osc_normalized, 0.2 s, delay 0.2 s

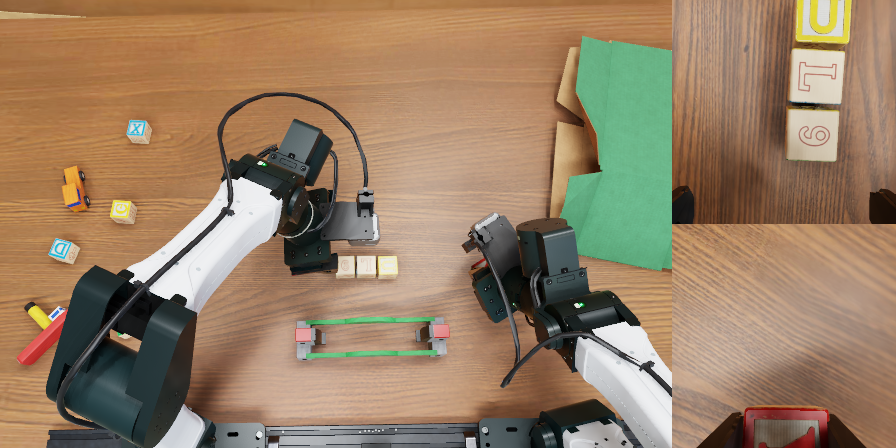R 243 -175 67, 46 23 -86, 51 -86 4, 29. L 282 55 82, -1 -34 -94, -100 -3 2, 71. Camera 37 37 882, 33 1 -94, -2 -100 -1

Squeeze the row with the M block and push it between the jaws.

[0.019, 0.048, 0.000, 0.002, 0.008, 0.128, 0.75, 0.086, 0.161, 0.024, -0.039, 0.034, 0.004, -0.35]
